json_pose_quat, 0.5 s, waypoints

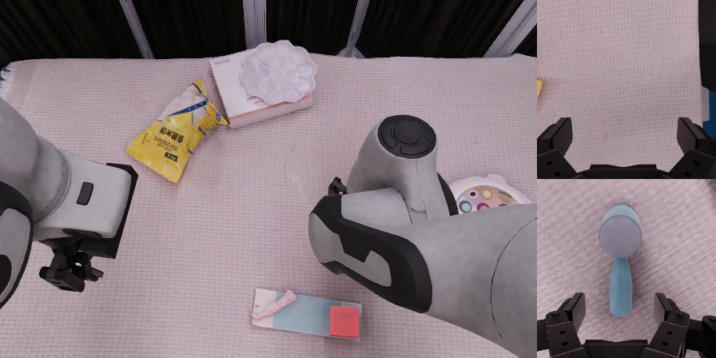R 471 -124 76, 0 0 -100, -49 -87 0, 59. L 328 248 311, 0 0 -100, -100 2 0, 85. Camera 217 8 830, 39 6 -92, 11 -99 -2
{"right": {"position": [0.471, -0.124, 0.076], "rotation": [0.002, -0.967, 0.255, 0.000], "gripper": 0.059}, "left": {"position": [0.328, 0.248, 0.311], "rotation": [0.001, 0.700, -0.714, 0.001], "gripper": 0.085}}

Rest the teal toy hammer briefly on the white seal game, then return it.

{"right": {"position": [0.470, -0.120, 0.025], "rotation": [0.000, -0.966, 0.259, 0.000], "gripper": 0.017}}
